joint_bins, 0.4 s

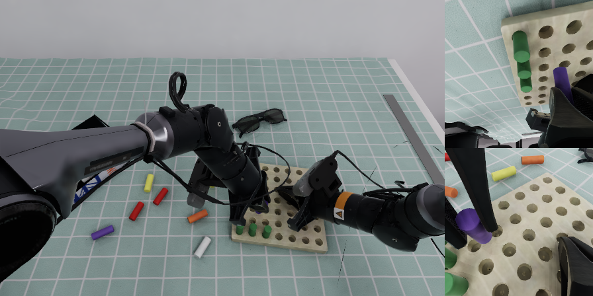R joints 16 109 -28 -37 -46 10, 331 -113 25, 58 60 -55, 72 -70 -1, 0. L joints -43 113 -80 -33 49 -94, 281 -54 72, -8 -49 -87, 96 -26 6, 12. Camera 25 32 554, 63 -2 -78, -2 -100 2

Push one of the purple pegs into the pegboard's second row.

128 128 128 128 128 128 0 126 131 131 125 122 130 0
